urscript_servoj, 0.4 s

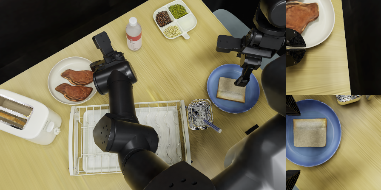R joints -28 -61 55 -120 -91 78 -37, 229 -258 120, -1 0 -100, 71 -71 0, 105. L joints -40 6 -46 -41 49 27 39, 592 173 35, 60 25 -76, 9 -97 -24, 3. Camera 107 256 1056, 25 -17 -95, -56 -83 0
servoj([-0.4916, -1.0637, 0.9620, -2.0907, -1.5836, 1.3651, -0.6532]) # right
rq_move(0) # right
servoj([-0.6934, 0.1025, -0.8092, -0.7214, 0.8467, 0.4755, 0.6798]) # left
rq_move(247) # left

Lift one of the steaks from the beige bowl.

servoj([-0.4966, -1.0678, 0.9655, -2.0929, -1.5861, 1.3639, -0.6562]) # right
servoj([-0.6913, 0.1062, -0.8103, -0.7310, 0.8486, 0.4834, 0.6791]) # left
rq_move(255) # left
